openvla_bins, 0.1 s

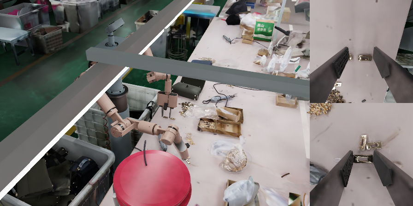R 176 333 1713, 24 61 76, 42 64 -65, 38. L 86 94 2066, -4 89 45, -95 -16 25, 50. Camera 1286, 0 -83 -56

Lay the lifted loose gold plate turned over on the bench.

126 125 131 135 129 129 99 129 128 124 122 126 130 154
